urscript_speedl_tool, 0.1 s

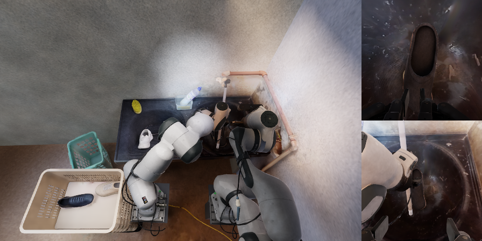R 351 897 522, 1 89 46, 100 0 -3, 89. L 296 1192 665, 15 98 13, 97 -16 15, 21. Camera 1157, 0 85 52, 100 0 0

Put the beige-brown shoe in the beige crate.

speedl(in_tool([0.000, 0.000, 0.000, 0.00, 0.00, 0.00]), a=5) # right
rq_move(0) # right
speedl(in_tool([0.000, 0.000, 0.000, 0.00, 0.00, 0.00]), a=5) # left
rq_move(76) # left
